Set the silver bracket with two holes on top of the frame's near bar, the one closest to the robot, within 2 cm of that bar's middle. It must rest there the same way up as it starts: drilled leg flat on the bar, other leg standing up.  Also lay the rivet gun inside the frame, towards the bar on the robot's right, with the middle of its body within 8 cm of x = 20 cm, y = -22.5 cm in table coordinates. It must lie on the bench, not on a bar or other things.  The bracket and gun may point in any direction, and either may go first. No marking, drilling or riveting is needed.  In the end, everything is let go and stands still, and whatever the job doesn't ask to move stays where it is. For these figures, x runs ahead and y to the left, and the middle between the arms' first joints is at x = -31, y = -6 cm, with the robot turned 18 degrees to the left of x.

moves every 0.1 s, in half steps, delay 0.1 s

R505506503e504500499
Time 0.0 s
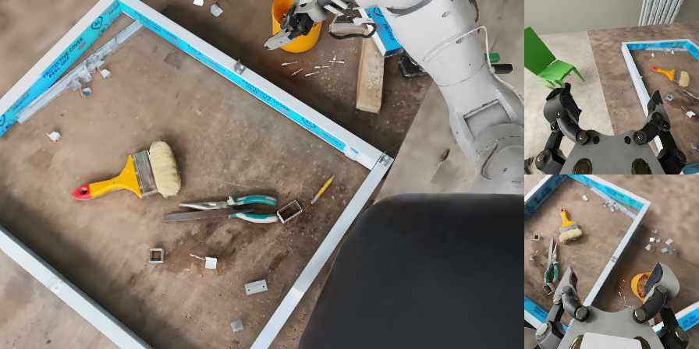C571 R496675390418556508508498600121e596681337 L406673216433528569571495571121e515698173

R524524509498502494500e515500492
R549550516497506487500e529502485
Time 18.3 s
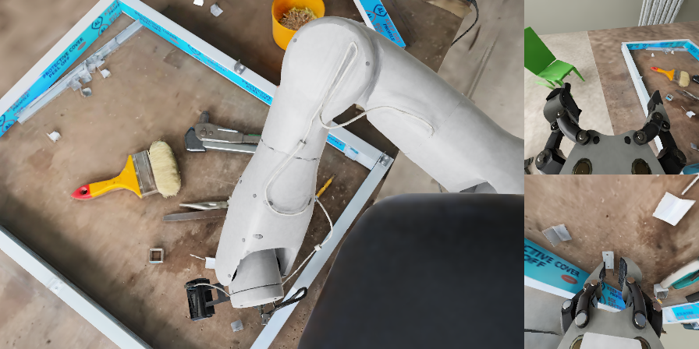C571 R493736278497600499478500597012e520621332 L406673216433528569571495571121e515698173

R500500500500500500489
hold
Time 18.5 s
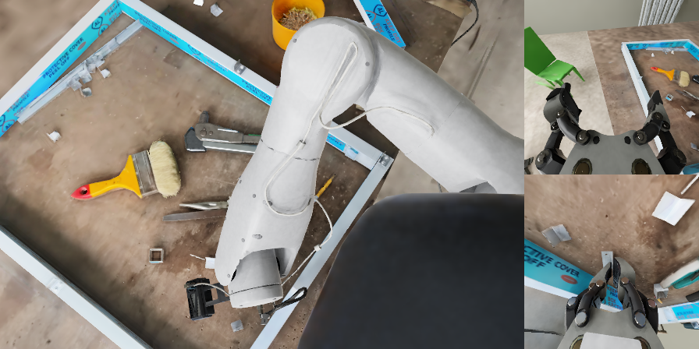C571 R493736277497600499477500597002e520621332 L406673216433528569571495571121e515698173

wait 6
R500470500
R500440500
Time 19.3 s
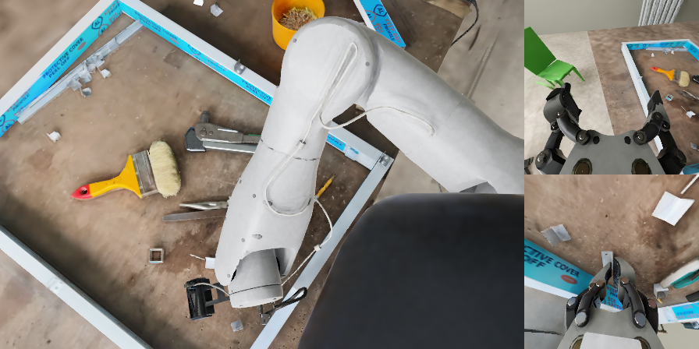C571 R494735278498600500478500598002e520620332 L406673216433528569571495571121e515698173

R493406498
R494386500e535408501
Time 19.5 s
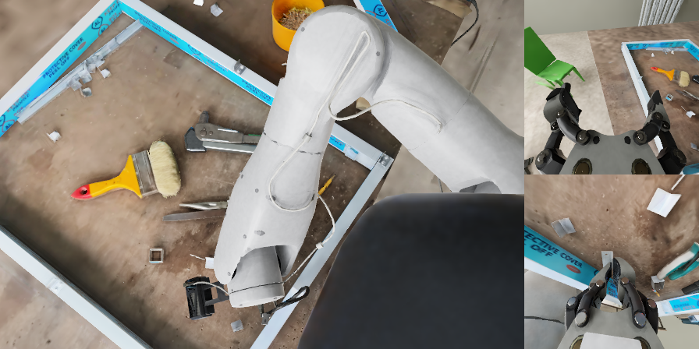C571 R494726278499600500478500598002e523613333 L406673216433528569571495571121e515698173

R492424499e524434497
R490472501
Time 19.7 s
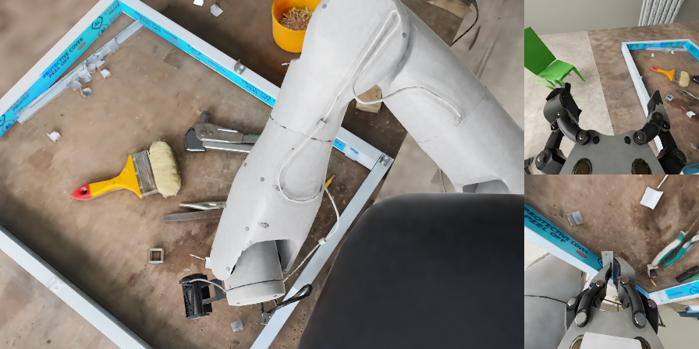C571 R493717278497600500478500598002e525608333 L406673216433528569571495571121e515698173

hold
hold
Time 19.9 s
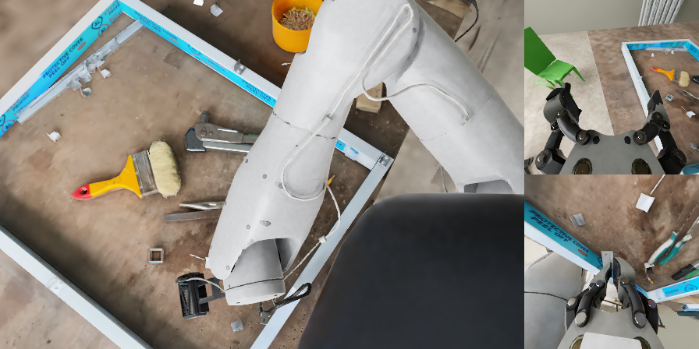C571 R493717278497600500478500598002e525606333 L406673216433528569571495571121e515698173

hold
R506500500498490501500e502492499
R521504503500466506500e505476490
R545508509504438507500e510456481
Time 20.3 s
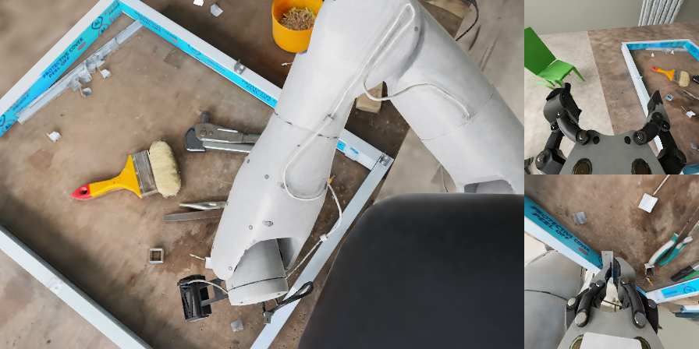C571 R494717277495600498467500595002e526604332 L406673216433528569571495571121e515698173

R576510510504420505500e513444472
R597508516504418499500e517442471
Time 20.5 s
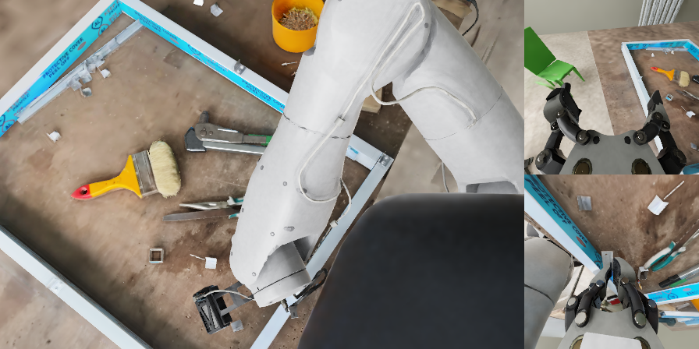C571 R501718277493600497442498581002e527599330 L406673216433528569571495571121e515698173

R601506523506432492500e517448474
R572502522503458492500e513466481
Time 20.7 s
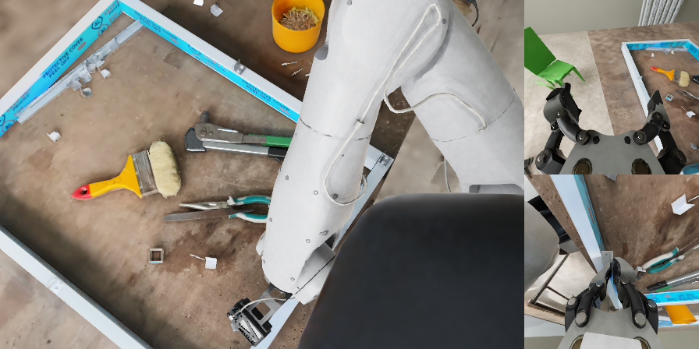C571 R512719278497600497423499563002e529594327 L406673216433528569571495571121e515698173

R532500512502484496500e506484492
R505500506
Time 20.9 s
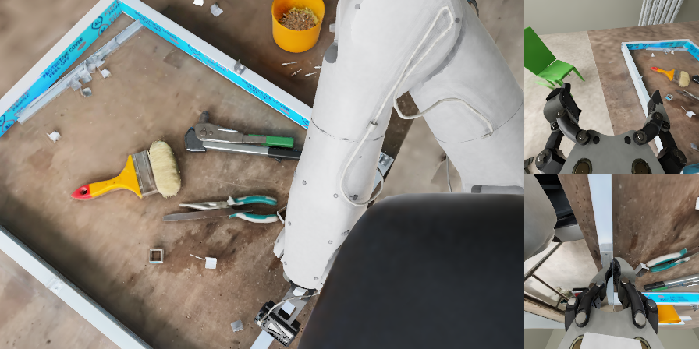C571 R516719280499600497419500558002e530592326 L406673216433528569571495571121e515698173

hold
hold
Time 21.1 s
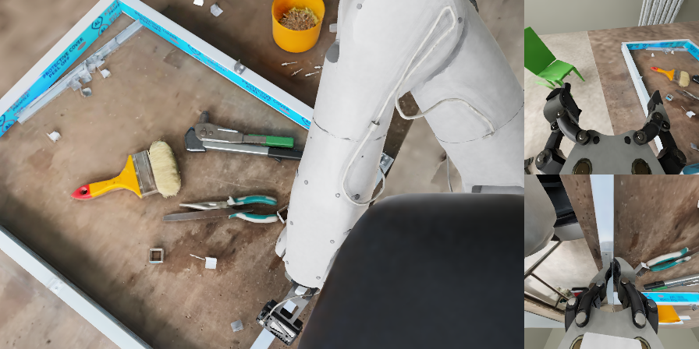C571 R516719280498600497418500558002e530592326 L406673216433528569571495571121e515698173

hold
R500508500
R502512499
R503514497
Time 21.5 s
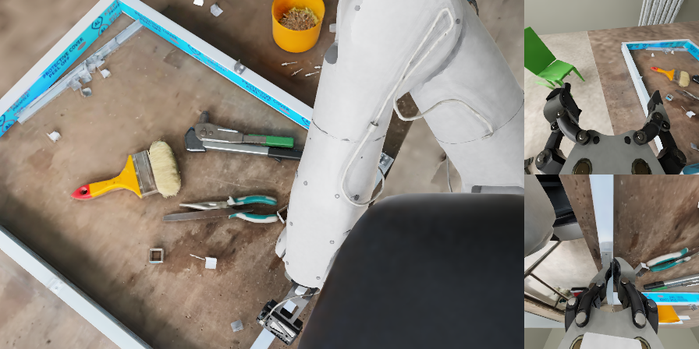C571 R516720280498600498418500558002e529592326 L406673216433528569571495571121e515698173

R503514497
R502512499
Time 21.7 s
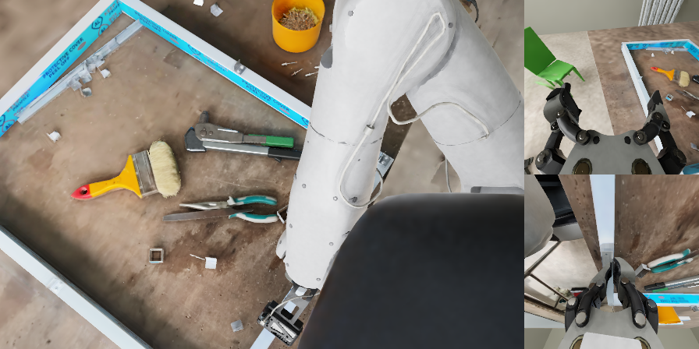C571 R516721279498600498418500558002e528593326 L406673216433528569571495571121e515698173

R502512499
R500512500
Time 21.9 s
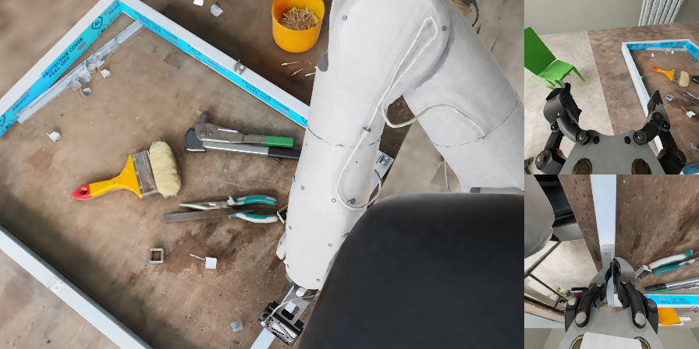C571 R516722279498600498418500558002e527594326 L406673216433528569571495571121e515698173

R500508500
hold
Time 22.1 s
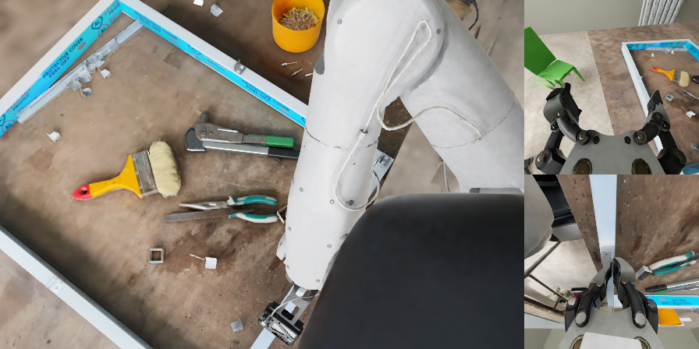C571 R516723279499600498418500558002e527595325 L406673216433528569571495571121e515698173

hold
hold
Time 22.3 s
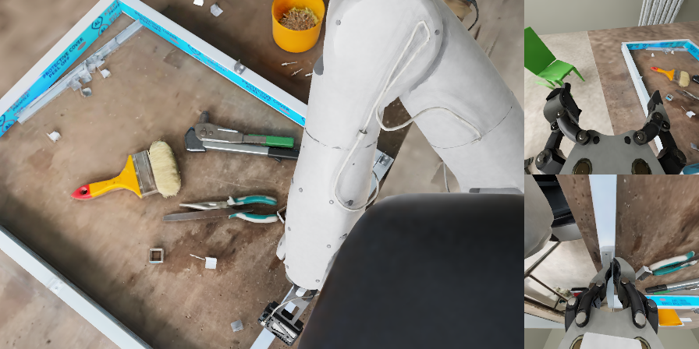C571 R516723279499600498418500558002e527595325 L406673216433528569571495571121e515698173

R500500500500500500524
R500500500500500500524
R500500500500500500517
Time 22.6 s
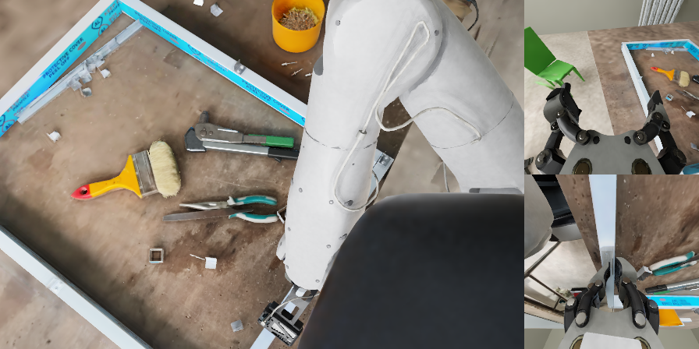C571 R516723279499600498418500558021e526595325 L406673216433528569571495571121e515698173

hold
hold
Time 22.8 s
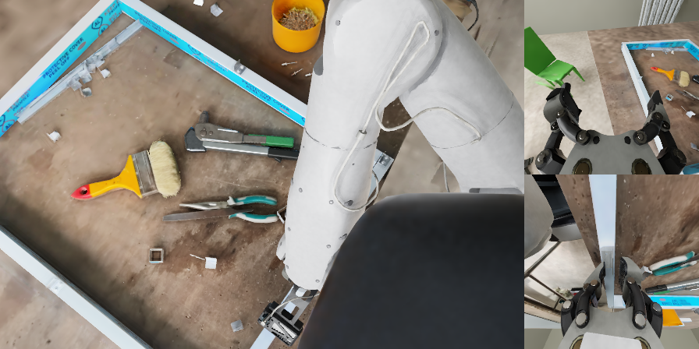C571 R516723279499600498418500558024e526595325 L406673216433528569571495571121e515698173

hold
hold
R500468500500500500519
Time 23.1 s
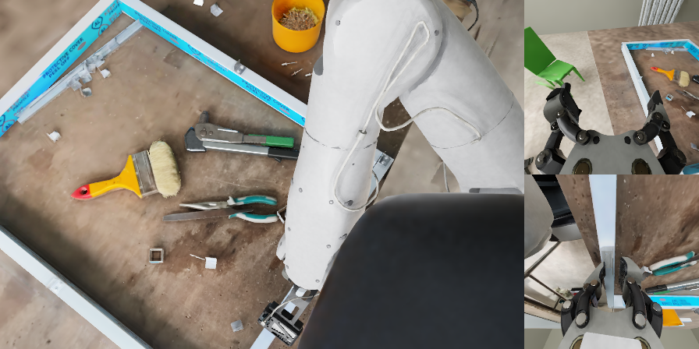C571 R516723279499600498418500558024e527594325 L406673216433528569571495571121e515698173

R500436500500500500519
R474412512500500503536
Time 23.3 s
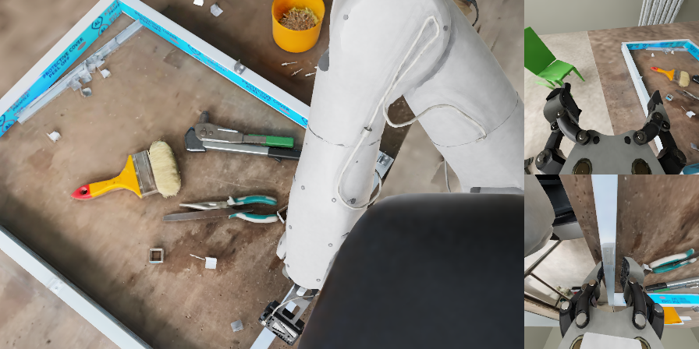C571 R517718280500600498418501558040e531590326 L406673216433528569571495571121e515698173

R453404528500500503527
R459440520498500504516
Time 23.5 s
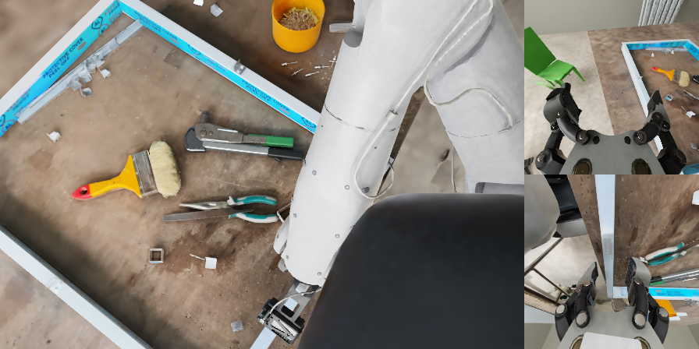C571 R514709282501600498418502557064e537586328 L406673216433528569571495571121e515698173

R478476506
R499496498
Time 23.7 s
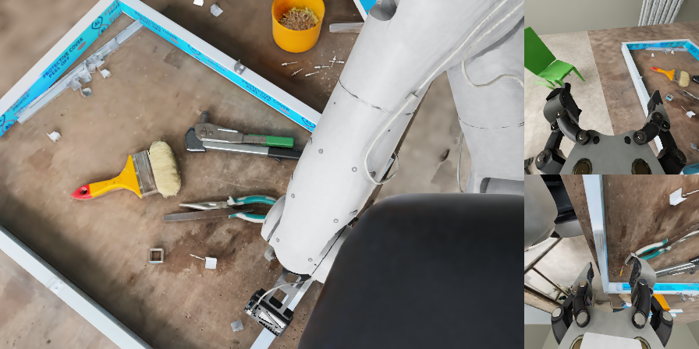C571 R511706283499600498418500557067e541583329 L406673216433528569571495571121e515698173

hold
hold
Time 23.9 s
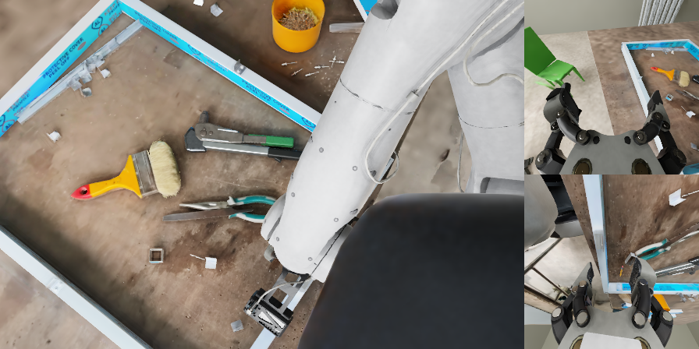C571 R511706283499600498418500557067e541583329 L406673216433528569571495571121e515698173

hold
hold
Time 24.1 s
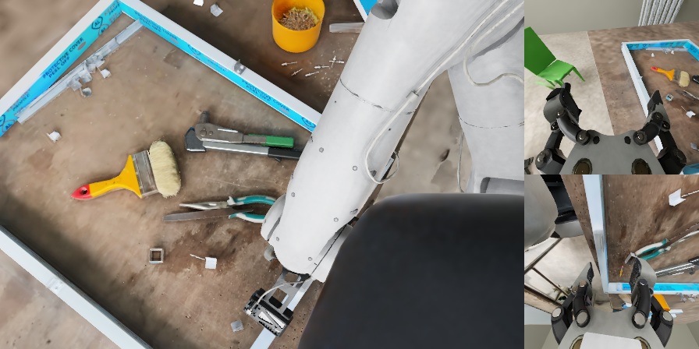C571 R511706283499600498418500557067e541583329 L406673216433528569571495571121e515698173

hold
hold
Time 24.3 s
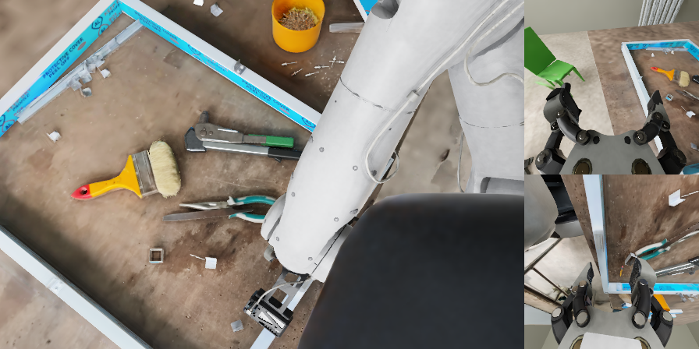C571 R511706283499600497418500557067e541583329 L406673216433528569571495571121e515698173

hold
hold
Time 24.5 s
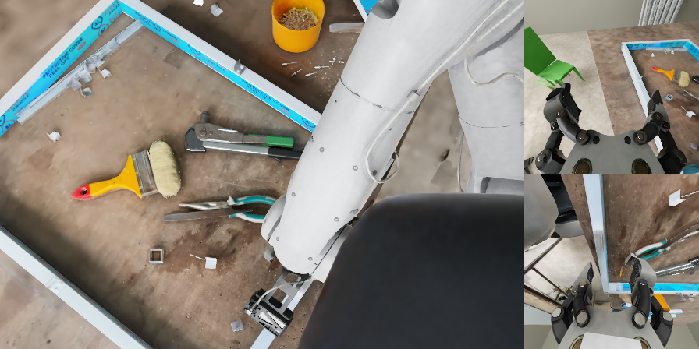C571 R511706283499600497418500557067e541583329 L406673216433528569571495571121e515698173

hold
hold
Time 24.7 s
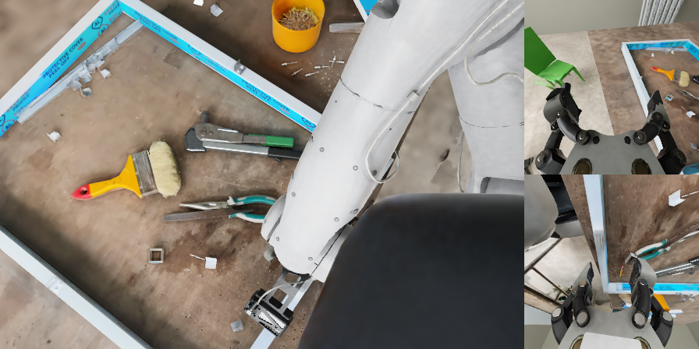C571 R511706283499600497418500557067e541583329 L406673216433528569571495571121e515698173

hold
hold
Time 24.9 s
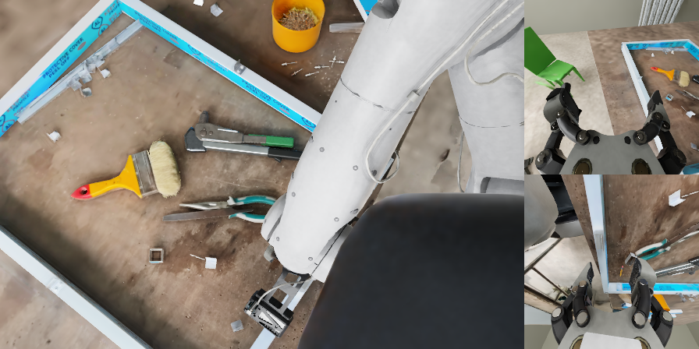C571 R511706283499600497418500557067e541583329 L406673216433528569571495571121e515698173

done
